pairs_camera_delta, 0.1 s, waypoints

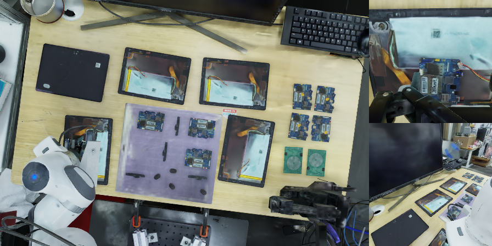R -352 114 1048, -1 -3 100, -10 99 2, 88. Camera 1103, 0 1 -100

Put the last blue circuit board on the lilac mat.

position x=-32 y=-21 z=+24 rotation rx=-0.9 ry=+0.3 rz=+0.8
